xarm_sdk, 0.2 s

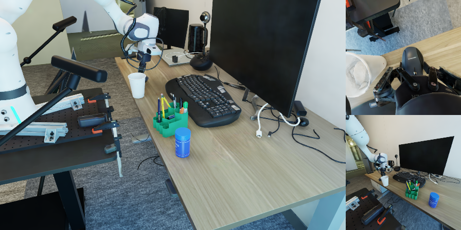R 534 300 35, -22 2 -98, 27 96 -4, 70. Camera 335 -1006 599, 24 82 -52, 96 -28 0
arm.set_servo_cartesian([534.3, 300.1, 35.4, -177.5, -12.3, 163.6])
arm.set_gripper_position(675)

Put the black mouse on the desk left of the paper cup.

arm.set_servo_cartesian([537.0, 303.5, 41.2, -179.8, -12.1, 164.6])
arm.set_gripper_position(291)
